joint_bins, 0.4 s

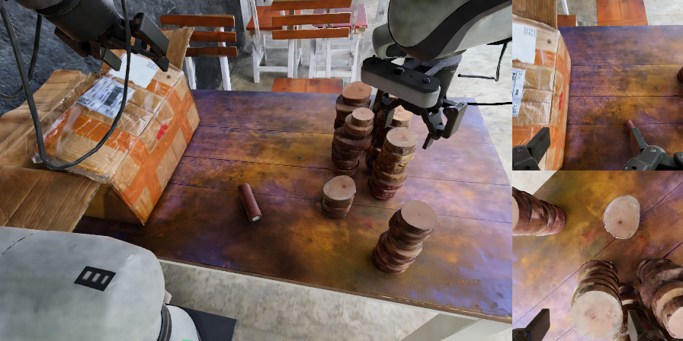R joints 36 -9 -14 -140 -5 130 -115, 423 -125 205, -1 -3 -100, 64 77 -3, 83. L joints 4 -64 6 -162 1 125 7, 350 339 385, 47 -1 -88, 0 -100 2, 88. Camera -38 25 617, 61 23 -76, 22 -97 -11

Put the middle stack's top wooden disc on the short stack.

128 128 128 128 128 128 128 240 128 128 128 128 128 128 128 255
